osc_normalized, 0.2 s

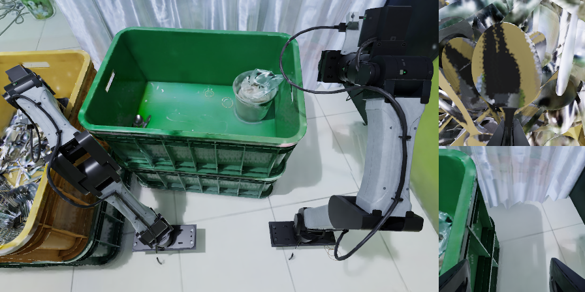R 330 -254 522, 78 -6 -62, -8 -100 0, 59. L 337 530 303, 26 22 -94, 94 17 30, 4. Camera -120 33 941, 48 0 -87, -3 -100 -2

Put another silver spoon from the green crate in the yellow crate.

[0.000, 0.000, 0.000, 0.000, 0.000, 0.000, -0.22, 0.000, -0.001, -0.001, -0.005, 0.006, 0.008, 1.00]
